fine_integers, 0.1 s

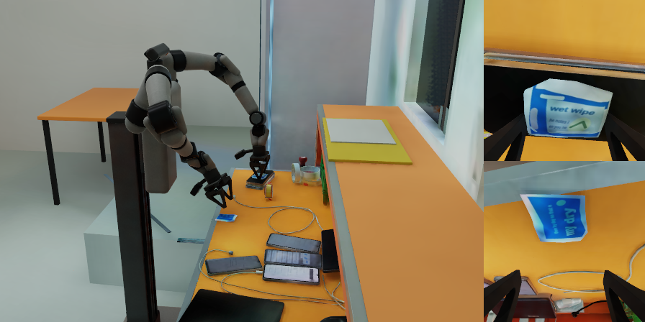R 263 -126 70, 50 -10 -86, 20 98 0, 73. L 367 230 42, 8 -2 -100, 17 99 -1, 68. Camera 482 -1755 828, -9 93 -34, 100 10 0
26273,-12558,6965,2588,25967,-696,7273,36745,22979,4243,2588,30438,-240,6777

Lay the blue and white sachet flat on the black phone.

26276,-12555,6968,2584,25965,-684,7398,36921,23101,4343,2685,30434,-152,6440
